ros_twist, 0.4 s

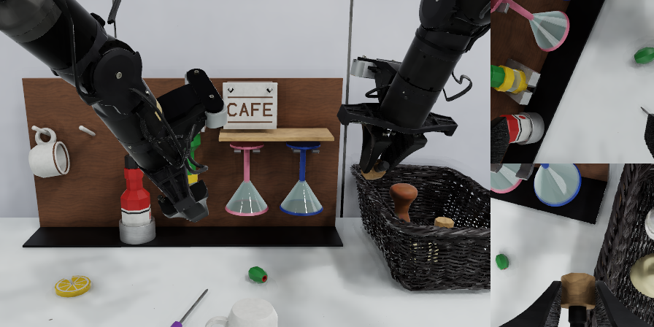R 470 -162 164, 35 24 -90, 26 -95 -15, 25. L 424 96 155, 63 -27 -73, -76 -40 -51, 99. Camera -185 29 355, 96 -2 -28, -2 -100 0

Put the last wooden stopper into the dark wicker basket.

right_twist: {linear: {x: -0.024, y: -0.125, z: -0.033}, angular: {x: -0.29, y: 0.16, z: -0.44}}
right_gripper: {position: 0.014}
left_twist: {linear: {x: -0.104, y: -0.055, z: -0.006}, angular: {x: 0.64, y: -0.05, z: -0.52}}
left_gripper: {position: 0.100}
